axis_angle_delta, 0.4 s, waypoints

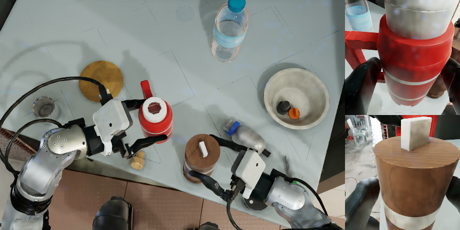R 263 -61 139, 37 92 -11, 93 -37 -2, 61. L 304 38 188, 49 -80 -34, -85 -52 1, 59. Camera 87 -28 937, 30 4 -95, 15 -99 0

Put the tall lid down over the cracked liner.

right position: 0.0 0.1 -0.6; rotation: -0.70 0.67 -0.26 0.3; gripper: 4.8
left position: 0.0 0.0 0.0; gripper: 4.6
